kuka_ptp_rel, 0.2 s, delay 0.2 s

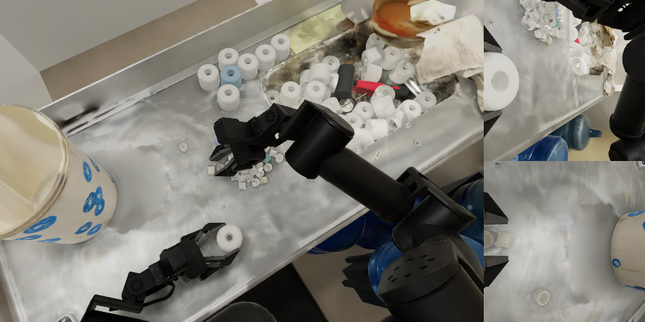R joints -4 -38 14 -119 4 41 70, 402 -152 160, 16 69 -70, 97 -23 0, 34. L joints 6 29 -38 -123 2 22 -48, 240 -80 157, -2 -94 -34, -100 2 0, 56. Camera 170 -73 880, 28 -17 -94, -52 -85 0

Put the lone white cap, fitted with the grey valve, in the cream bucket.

R: PTP_REL {A1 -0.05, A2 0.15, A3 0.20, A4 0.37, A5 0.10, A6 -0.23, A7 -0.13}
R: GRIP(34.6)
L: GRIP(40.3)
